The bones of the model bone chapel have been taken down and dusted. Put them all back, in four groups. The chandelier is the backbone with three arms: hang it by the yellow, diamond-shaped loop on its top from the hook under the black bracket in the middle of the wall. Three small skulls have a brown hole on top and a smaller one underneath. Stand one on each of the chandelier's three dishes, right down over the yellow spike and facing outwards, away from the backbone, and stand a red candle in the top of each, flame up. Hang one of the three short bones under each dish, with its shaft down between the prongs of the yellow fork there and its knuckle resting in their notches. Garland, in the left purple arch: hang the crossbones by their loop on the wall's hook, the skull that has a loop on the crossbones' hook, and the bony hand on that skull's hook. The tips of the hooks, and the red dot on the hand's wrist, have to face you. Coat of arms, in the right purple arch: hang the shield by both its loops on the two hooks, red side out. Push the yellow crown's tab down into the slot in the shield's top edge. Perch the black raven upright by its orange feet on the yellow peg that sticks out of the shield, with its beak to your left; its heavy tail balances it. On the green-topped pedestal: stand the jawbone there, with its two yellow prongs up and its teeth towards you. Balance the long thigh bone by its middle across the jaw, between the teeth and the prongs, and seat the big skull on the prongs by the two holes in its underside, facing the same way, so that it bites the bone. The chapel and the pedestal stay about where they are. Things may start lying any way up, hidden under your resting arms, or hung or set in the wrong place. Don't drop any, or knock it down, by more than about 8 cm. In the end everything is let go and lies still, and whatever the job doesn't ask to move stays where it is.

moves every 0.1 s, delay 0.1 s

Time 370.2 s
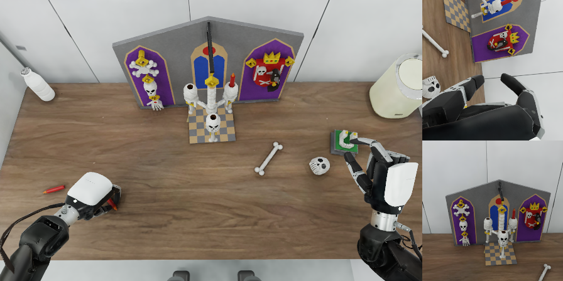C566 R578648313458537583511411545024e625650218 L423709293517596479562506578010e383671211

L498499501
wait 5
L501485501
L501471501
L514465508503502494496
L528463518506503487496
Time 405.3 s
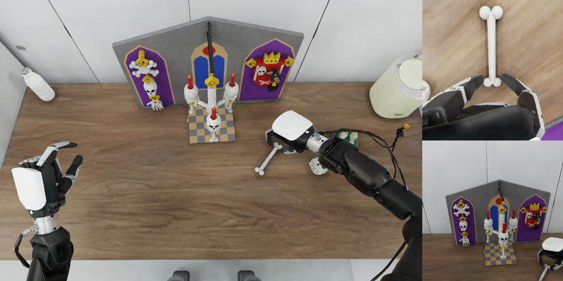C566 R548704337500600501422499562026e608645266 L418653312559531575490411544025e399686204

R498511497
R498511497
R498510497
R498507497
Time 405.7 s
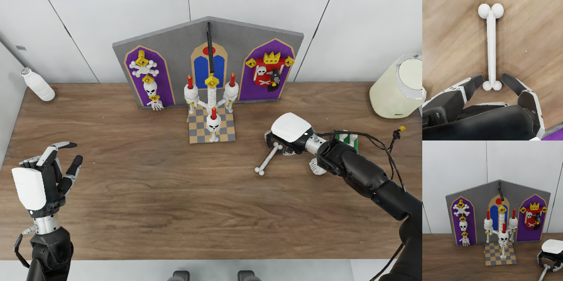C566 R548707337500600501422499562026e607646266 L418653312559531575490411544025e399686204

R498505497
R498503498
R498503498
R498503497
R498502497
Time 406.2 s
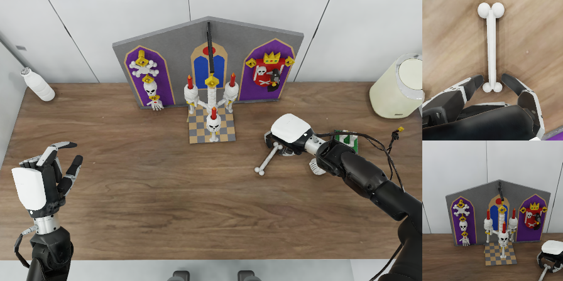C566 R548708337500600501422500562026e607647266 L418653312559531575490411544025e399686204

R498502498
hold
R499501499
R499501499
R499501499
hold
R499500499500499500470
R499500499500499500470
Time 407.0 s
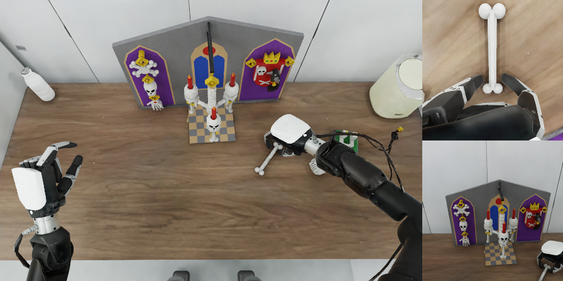C566 R548708336500600501421500561010e607647266 L418653312559531575490411544025e399686204

R500500500500500500493
R502500501
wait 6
R500486501
R500472501
